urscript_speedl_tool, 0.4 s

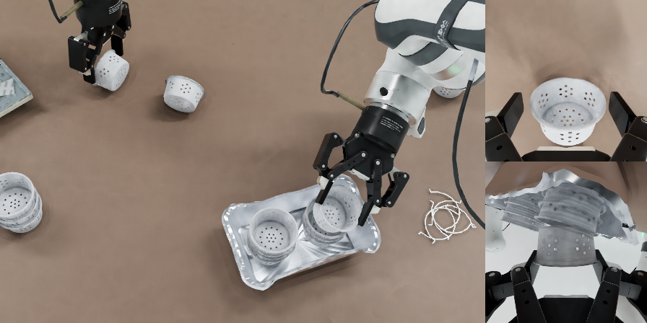R 198 764 338, -44 36 -83, 89 30 -34, 69. L -195 831 639, -4 98 -22, 43 21 88, 88. Camera 867, 6 88 48, 100 -7 0

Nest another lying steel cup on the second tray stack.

speedl(in_tool([0.020, -0.012, 0.007, -0.01, 0.01, 0.54]), a=5) # right
rq_move(173) # right
speedl(in_tool([0.001, -0.001, 0.007, 0.00, 0.00, 0.00]), a=5) # left
rq_move(1) # left
